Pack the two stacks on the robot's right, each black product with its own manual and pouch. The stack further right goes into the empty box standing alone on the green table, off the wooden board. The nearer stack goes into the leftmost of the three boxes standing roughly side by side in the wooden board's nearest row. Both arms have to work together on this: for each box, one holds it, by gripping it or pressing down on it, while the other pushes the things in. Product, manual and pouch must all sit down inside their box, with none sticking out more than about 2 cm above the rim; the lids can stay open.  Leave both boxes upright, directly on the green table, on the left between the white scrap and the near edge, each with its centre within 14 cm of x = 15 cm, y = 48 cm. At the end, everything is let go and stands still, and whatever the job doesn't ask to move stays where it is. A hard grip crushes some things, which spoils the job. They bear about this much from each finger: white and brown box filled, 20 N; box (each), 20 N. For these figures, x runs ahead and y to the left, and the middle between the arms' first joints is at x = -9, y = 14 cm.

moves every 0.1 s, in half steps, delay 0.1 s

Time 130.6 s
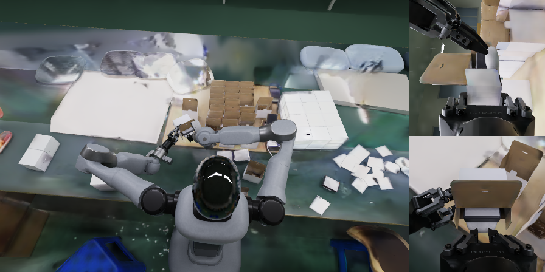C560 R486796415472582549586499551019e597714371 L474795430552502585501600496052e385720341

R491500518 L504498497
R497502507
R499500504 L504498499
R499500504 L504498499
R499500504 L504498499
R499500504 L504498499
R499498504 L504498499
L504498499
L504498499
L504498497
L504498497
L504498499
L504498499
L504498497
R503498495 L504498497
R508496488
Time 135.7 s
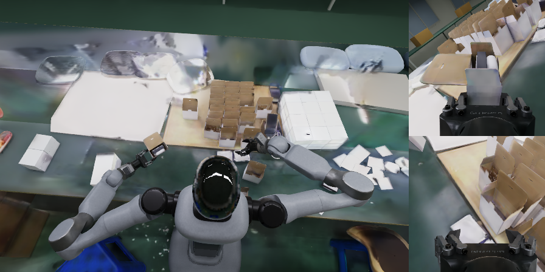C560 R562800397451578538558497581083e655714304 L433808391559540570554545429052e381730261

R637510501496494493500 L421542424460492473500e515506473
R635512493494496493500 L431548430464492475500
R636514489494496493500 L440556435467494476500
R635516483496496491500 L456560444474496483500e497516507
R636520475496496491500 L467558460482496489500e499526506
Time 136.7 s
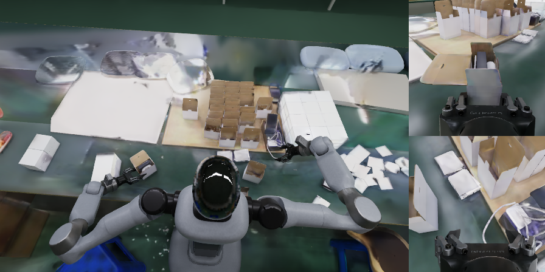C560 R617808388458587525547497588083e657723283 L417824369569547556563500422052e383731258

R527506494
hold
hold
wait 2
R513500495 L504496499
R527502491 L508492498500498500500
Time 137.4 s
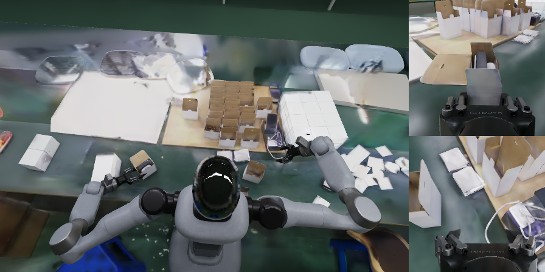C560 R619809387458588524545498589083e657723282 L417824369569546556563500422052e383731257

R563508481501502496500 L514488497500490500500
R588512470501500494500 L520486496498484500500
R613514463499502496500 L523492493498478500500e540508437
R630516457497504495500 L522496496500472500500e549516431
R640520453496506493500 L518508496502474498500
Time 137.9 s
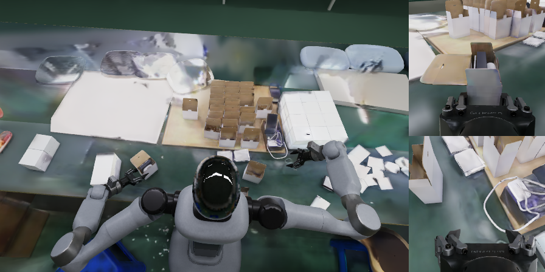C560 R638812379460589522544497590083e656727277 L420823368559548565574500432052e388731249

R638520454496506493500 L516518499500480498500
R637520450494506493500 L506524501500488500500
R638522447492508491500 L506522499
R638524446492508489500 L500514500
R636524444492506489500 L498508498
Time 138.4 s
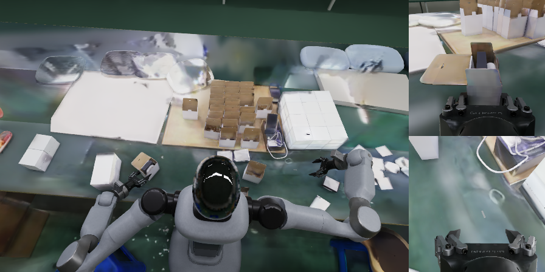C560 R671816367467592519546498589083e656727276 L422827368551547572582500442052e393734243

R634524438494506491500 L498504498
R632524436494508491500 L498504498
R631524431492510489500 L498504498
R628522427492510489500 L498504498
R612520430492512489500 L498504498
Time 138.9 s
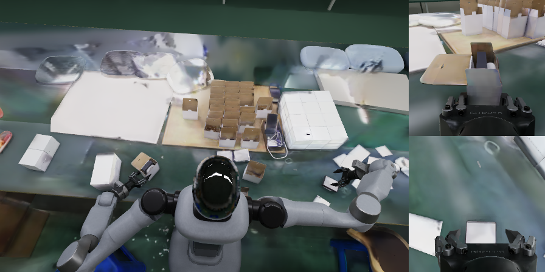C560 R702822353474595517550498587083e657723286 L422827368551546572582500442052e393735243

R600518431490512490500 L498504498
R568512452493508493500 L498504498
R549510461493504493500
R525504481
R511502492
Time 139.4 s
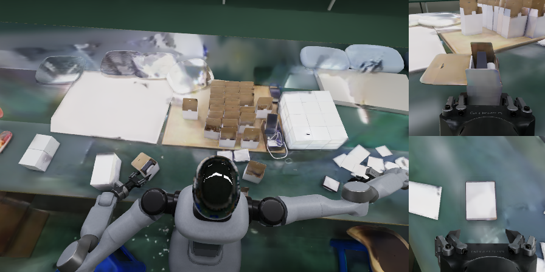C560 R719825342480597514555499584083e657724299 L422827368551547572581500442052e393735243

hold
hold
hold
R495506503 L498500500500500500527
R491512506 L498500500500500500527
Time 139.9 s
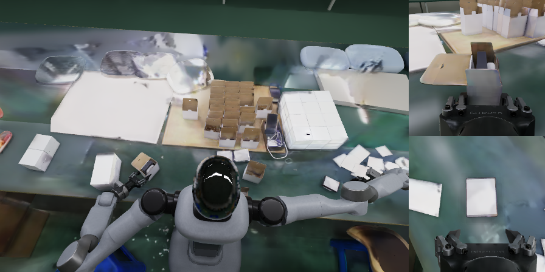C560 R720825341480597514555499584083e657724300 L422828368551547572582500442055e393735243

R478526513500498500500 L499496496500500500520
R470536514 L496492491500500500505
R459540521500496502500 L485486477
R457542521 L477480466
R466536515 L464470452
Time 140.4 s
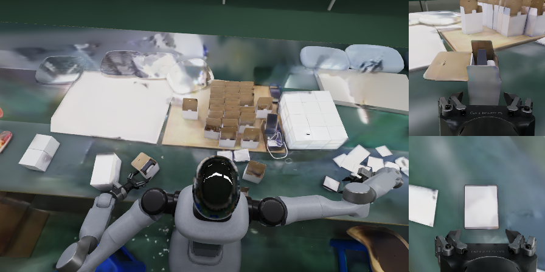C560 R714832346481597514553498585083e657723298 L420827364551547572582500442078e395733241

R473526509 L458460443e545482450
R486516503 L459458447e551492449
R492508500 L463458459
R498504498 L476464472
L483474479e532508475
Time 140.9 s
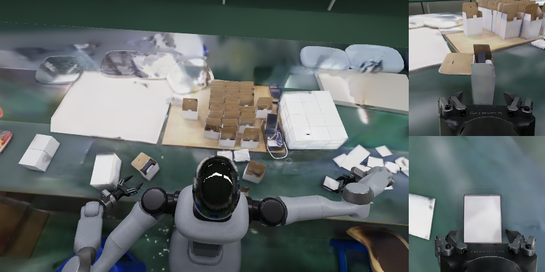C560 R709837348480597514553499585083e657723297 L411818352551547572582500442078e403729232

L494484491e525518481
L496492501
L500496502
hold
L502496500
L502496500
L502496500
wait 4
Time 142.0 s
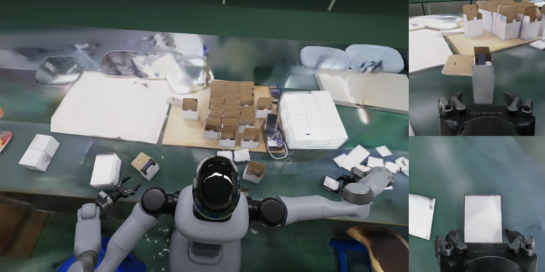C560 R709837348480597514553499585083e657723297 L410815350551547572582500442078e407730229

R500500500500498500482 L515500495500502500500
R500500500500498500482 L530500488502506498500
R500498500500498500486 L565502477505514497500e525524483
L590506470505520497500e532532479
R495494503 L620504476509526494500
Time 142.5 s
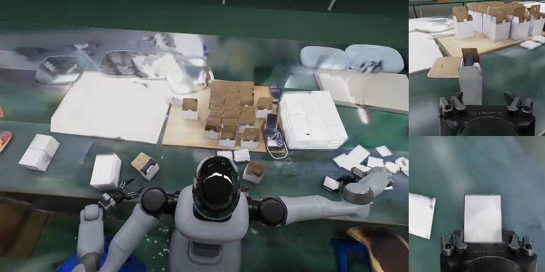C560 R709837348480597513553499585070e657723297 L418816347556546569577501437078e409732227

R489492508 L637504480511534494500
R480494514500500500506 L645506491509536492500
R473496518 L646506505507538493500
R471500520 L645506520505538495500
R475502517 L642508526505536495500e458568553
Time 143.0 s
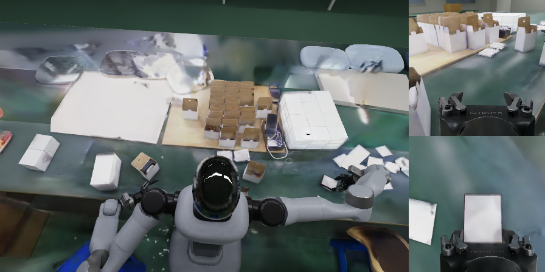C560 R706836350481597512552500585070e657722294 L452818344577539552555503417078e408740230

R486504509 L643508530505536495500e456578566
R493504506 L644508534504534497500
R498502502 L640506535502530498500
L639504531502530498500
L635506530502530498500
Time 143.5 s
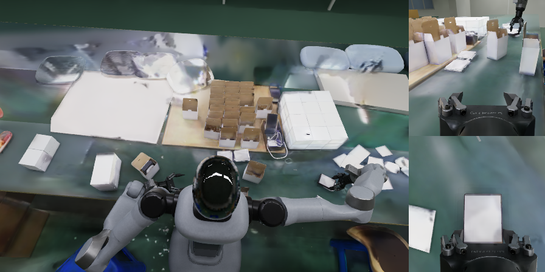C560 R703837351480597513552499585070e657722293 L487821352589536528528504404078e397759251

L633506530502528498500
L628508529500528500500
L626506529500528500500
L627504533500530498500
L627506533496530499500
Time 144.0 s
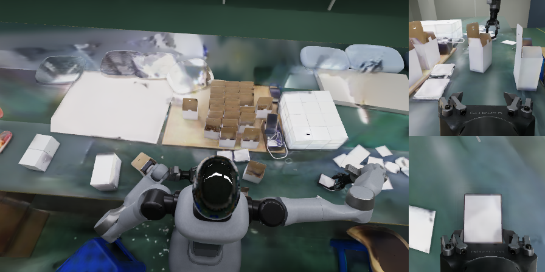C560 R703837351480597513552499585070e657722293 L521822359594535504503504400078e399783282

L625506542496532501500
L625504542496536501500
L611506543496532501500
L595508538496528503500
L565512528496520503500
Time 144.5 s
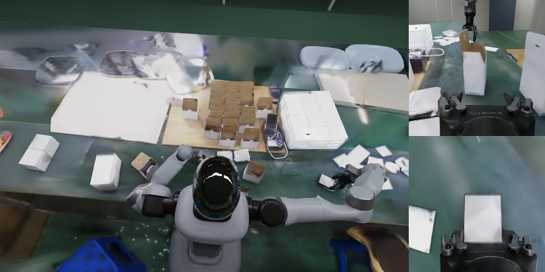C560 R703837351480597513552499585070e657722293 L551822368591534476474502404078e422800317

L543508522496514503500
L516512509496506503500
L507506505e497494515
L498506500e489494506
L496504503
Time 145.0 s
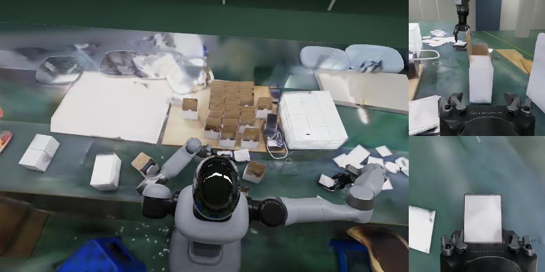C560 R703837351480597513552499585070e657722293 L559822371588534467465499406078e432801329

hold
hold
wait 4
R502502500500500500514 L511504496
R502502500500500500511 L523506493
R514506491500500500508 L544510487
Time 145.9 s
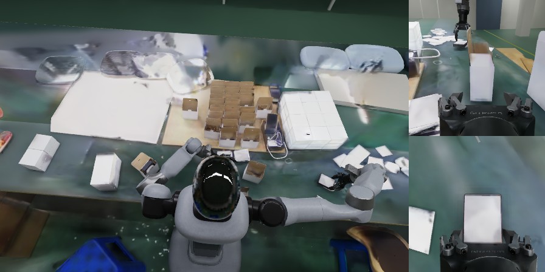C560 R703837352480597513552499585076e657722294 L560823371588534468466499406078e433800330

R523510485 L558514484500502500500e530502518
R532516475 L569516478e537502519
R533520473 L569516478500504500500
R526518478 L561512477
R521516483 L547508482
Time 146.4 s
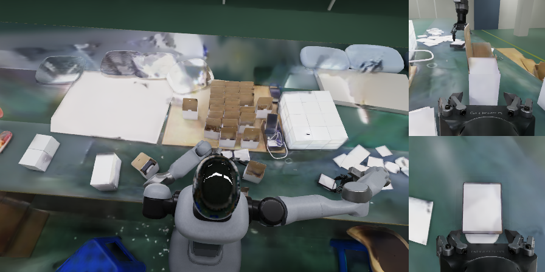C560 R708840349479597514552499585080e657724299 L575827367588534466464500407078e441802333

R511508492 L532506487
R505504495 L523502491
L511502496e498494511
L504500499e492494510
hold
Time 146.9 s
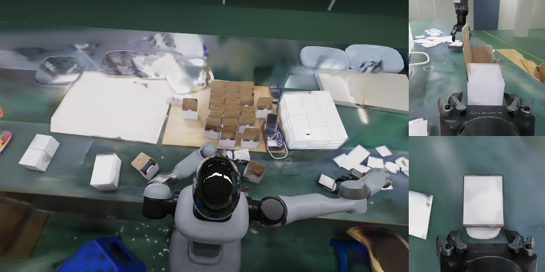C560 R710841348480597513552499585080e656725301 L582827364588534466464499407078e445802334

hold
hold
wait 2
R500500500500500500460 L500500498500500500469
R500500500500500500460 L500498498500500500469
R500500500500500500460 L500496498500500500478
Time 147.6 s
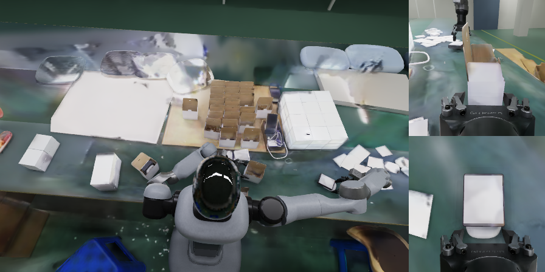C560 R710842347480597513552499585065e656725301 L581828364588534466464500407061e444802334

R500500500500500500460 L500496500500500500494
R498492500500500500460 L500482500500498500495e486490513
R498484502500500500460 L500466500500498500495e483488516
R496470503 L492448500493492497495
R494460501 L484438499485484495505
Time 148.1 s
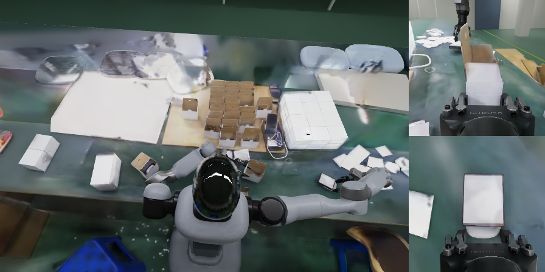C560 R710839347480597513552499585059e657724299 L581823364588534467466498406052e441801334

R491458506 L461442500474470491500
R490462510 L449442500467462486500
R472474514505498503490 L430458496458458484500
R457480517505494505490 L420462500455456481500
R421482524508490511490 L410478498456454482500
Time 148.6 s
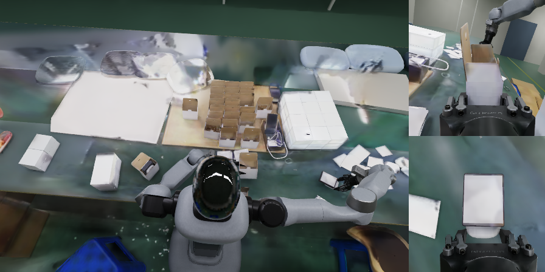C560 R707831348480597512551500586059e657722290 L569811365598517488493471404052e430804312

R398478533509486513490 L408484498456454482500
R373476536511486514490 L406492499456454484500
R363474540511486514490 L404498501454454487500e470452351
R355478538511488514490 L405500503455452489500e480442359
R357480531509488513490 L405502507457450490500
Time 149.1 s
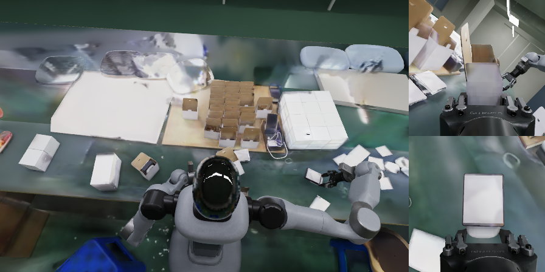C560 R680827354469594515543499591059e655729273 L545809366596506526523434429052e422797272

R354484524506492511490 L408498508459448488500
R357486521506494509490 L407496513459448488500
R355490519506496507490 L419496512467458490500e512438416
R356494515506498507490 L435494511476466491500e495448446
R354496513503498505490 L457496509487478497500
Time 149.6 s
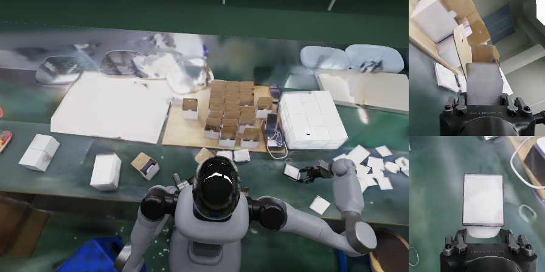C560 R646825359462591518539498592059e652736263 L522810369579513560538412470052e426782243

R354498513503500505490e498490492 L475494505496488499500
R351502512e505482505 L478492511510494510500
R355506509501498504490 L476494513523496522500e469488508
R355506511 L471490518536498536500e460486514
R357508511498498502490 L468492521544500544500
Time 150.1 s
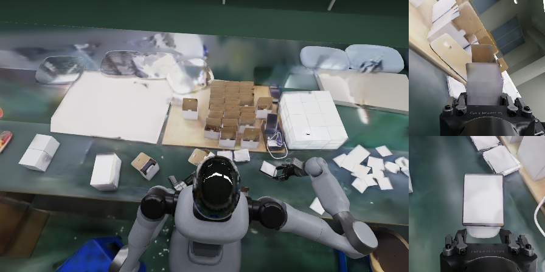C560 R611825364459589522542497591059e653733264 L515810372571515568549420466052e423777240

R360504512 L462488524549500549500
R365504509498498498490 L458488525550498553500
R370502504498502498490 L456488525550498553500
R371502498495502497490 L456490525548498554500
R375498489495504497490 L456492525548496554500e495490495
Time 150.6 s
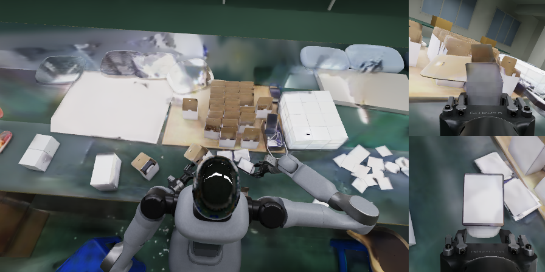C560 R578826369460589523546497589059e657723286 L505808378563515576576472442052e415774242

R377494486497504495490 L458490523548496554500e502494491
R380490480495510497490 L454494524546496554500
R379486476495510497490 L452496526544496554500
R384482471495512495490e439474651 L452496526544496556500
R386478470497514495490e416466662 L453494528544498556500
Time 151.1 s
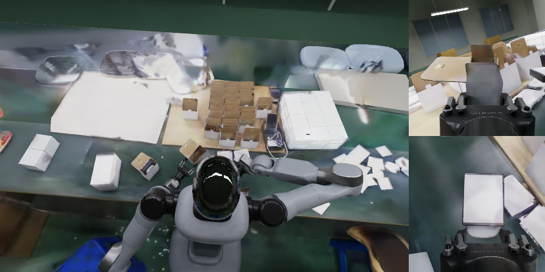C560 R550825367467591524557499582059e650716320 L494806384554511583575538446052e414772242

R390476469497516495490 L453494528542498557500
R389476465495518497490 L451492530542498557500
R386474470497518496490e370496633 L453492528542498557500
R387472476498516498490e357496619 L451492528544498558500e502510508
R396472499500510500490 L449494529543496559500e502510508
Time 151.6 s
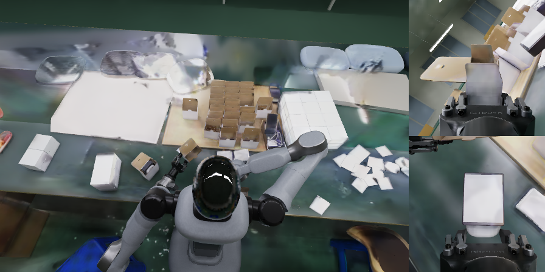C560 R523819359477594526572499569059e624712356 L483804391550504587540587473052e412773244

R406474519502508502490 L447494529542494557500
R426476536 L452494526537496550500
R444480538503498504490 L458496523531496545500
R468486531 L469496517523496532500
R480490522503498504490 L478496511514496520500
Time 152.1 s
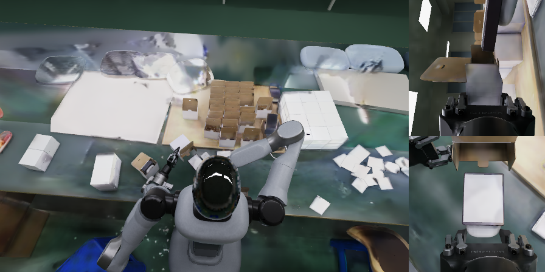C560 R505814364477593528575499567059e605712368 L472803397547497588497600505052e411775247

R490496510e502510500 L487498507506498509500
R497498505e504510499 L495496503
L498496502
hold
hold
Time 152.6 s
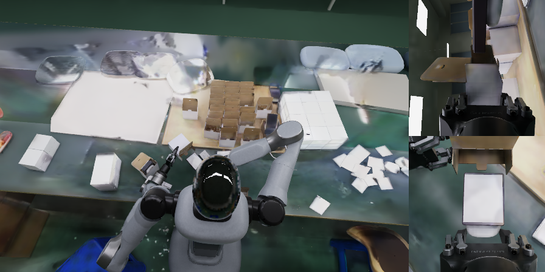C560 R503814366476593528574499567059e604712368 L470803398546497589490599509052e411775247

L498496500
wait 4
R496498503
R493498506
R485496515
R476496523
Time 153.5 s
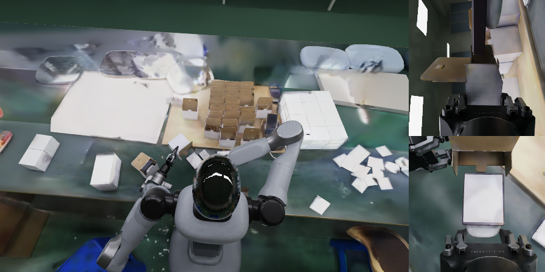C560 R502813367475593528574499567059e604713369 L470802398546496589490599509052e410775247

R465492538
R458490545e470512514
R453490552e466514515
R451492551
R455494548
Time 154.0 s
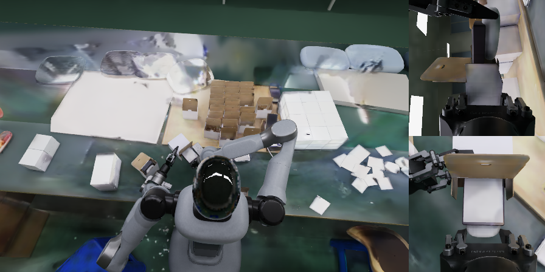C560 R493811377475593528574499568059e598713371 L470802398546496589490599509052e410775247

R458494545
R468496535
R473498528
R481500518
R486502511
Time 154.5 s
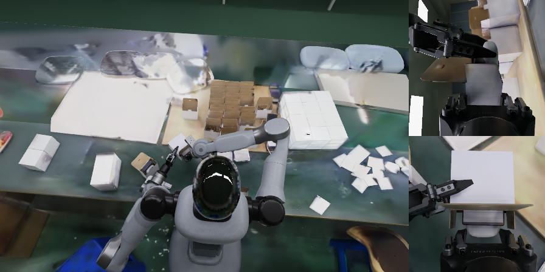C560 R485810386475593529574499567059e591713373 L470802398546496589490599509052e410775247

R493502504
hold
hold
hold
R499500496500500500514
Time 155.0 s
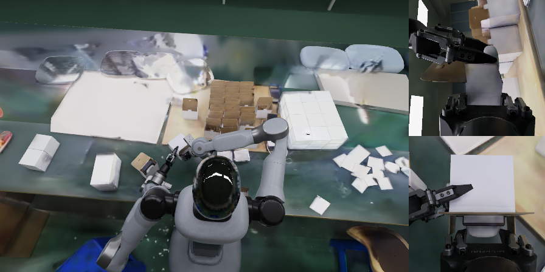C560 R484810387475593528574499567059e590714373 L470802398546496589490599509052e410775247

R502500498500500500510
R508500490500500500508
R517498482
R522498477
R524498477
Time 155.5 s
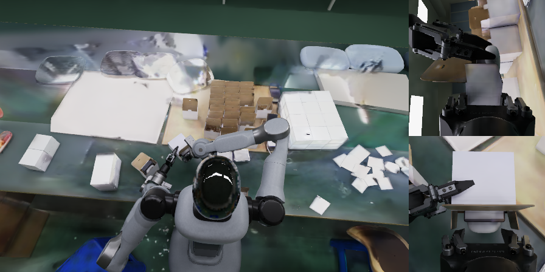C560 R485810385475593528574499567068e591713373 L470802398546496589490599509052e410775247

R520500480
R519500484
R513500491
R507500496
R504502499
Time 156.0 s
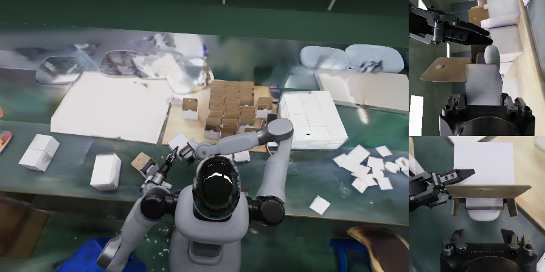C560 R489809381475593528574499567068e594713372 L470802398546496589490599509052e410775247

R504502501
hold
hold
hold
hold
R500500500500500498460
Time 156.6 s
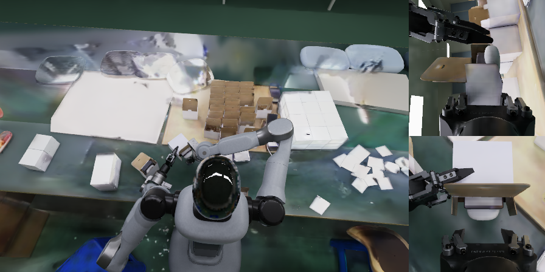C560 R489809381475593528574499567068e594713372 L470802398546496589490599509052e410775247

R500498500500500498460
R495498505500500500461
R490498510500500500479
R481496518500500500491
R474494524
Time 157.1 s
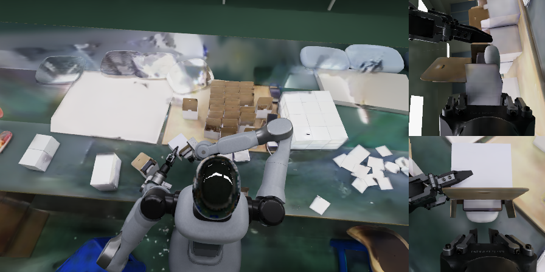C560 R488809383476593529574499567020e593712372 L470802398546496589490599509052e410775247

R473494526
R473494526
R480494520
R486496513
R491498506
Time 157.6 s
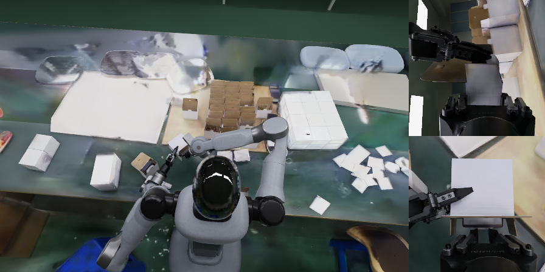C560 R483808388476593528574498567019e589712373 L470802398546496589490599509052e410775247

R495498503
R496498501
R496498501
R496498501
R496498501
R496498501
R496498501
R496498501
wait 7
R506498491500500500540
R515498483500500500540
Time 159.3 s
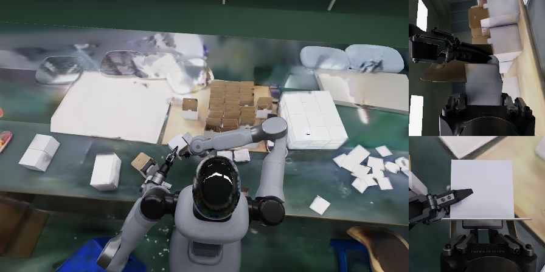C560 R483808388476593528574499567024e589712373 L470802398546496589490599509052e410775247

R539502461500500500540
R558504443500500500523 L494502501
R567508429500498498511 L492502500491500494500
R570506425 L491502496480500490500
R557506439 L493498487466500482500
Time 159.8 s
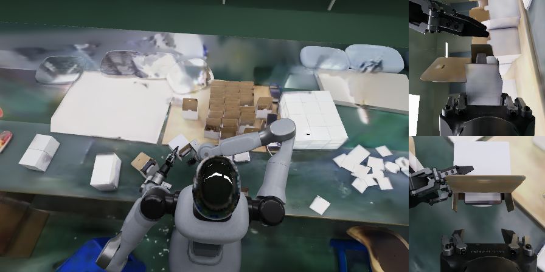C560 R492808377475592529575499567070e597712371 L470803397547500588494600504052e410773247

R542504455 L496496480456500474500
R524504477e519514494 L497494474451500471500
R512504489e512518498 L496494472447498470500
R505504495 L495494464447496468500
R505504497 L494494460449496468500
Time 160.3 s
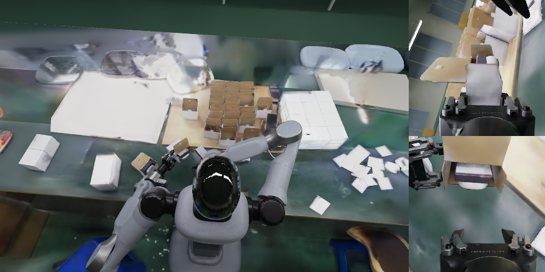C560 R498808370475593529574499567070e603713369 L468805391548526583520590460052e405763242

R508504498 L492502449449496468500
R507504496 L490504443450498467500
R505504497 L488510433452498463500
R504502497 L484514430453498461500
L478522423454498456500
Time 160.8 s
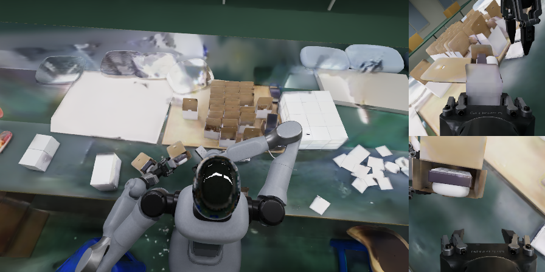C560 R499808370476593528574499567070e603714369 L467805376560544567546550427052e402751238

L474524420454496456500
L465532419454492454500
L461534420456490454500
L459542429461488459500
L463544436464486462500
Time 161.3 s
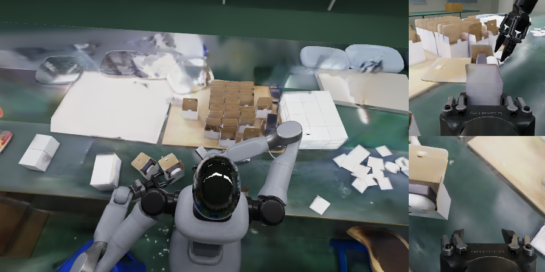C560 R499808370476593528574499567070e603714369 L462811356575538553559496420052e403741234

L472546453478490474500
L477548466489492488500
L487544484507496505500
L495542495522498516500
L498534502524498518500
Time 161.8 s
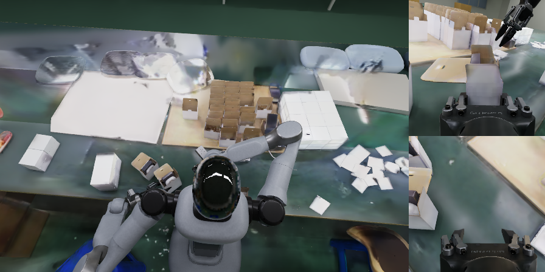C560 R499808370476593528574499567070e603714369 L457822347576535555563483424052e405741232

L498530500522498518500
L498520500515498511500
L500512500505498503500
L498506500
L498506500
